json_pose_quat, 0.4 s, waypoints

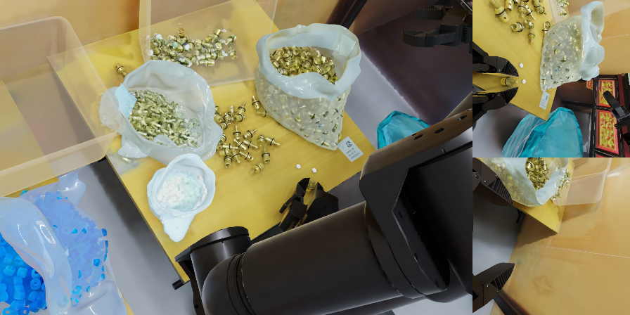R 376 -450 192, 77 29 -56, 36 -93 1, 94. L 173 -54 24, 50 -79 -35, -84 -54 1, 19. Camera 51 522 884, 26 -46 -85, -56 -79 25
{"right": {"position": [0.376, -0.450, 0.192], "rotation": [0.081, -0.869, -0.163, -0.461], "gripper": 0.094}, "left": {"position": [0.173, -0.054, 0.024], "rotation": [0.279, 0.721, -0.391, 0.499], "gripper": 0.019}}

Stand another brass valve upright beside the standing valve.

{"left": {"position": [0.173, -0.054, 0.026], "gripper": 0.030}}
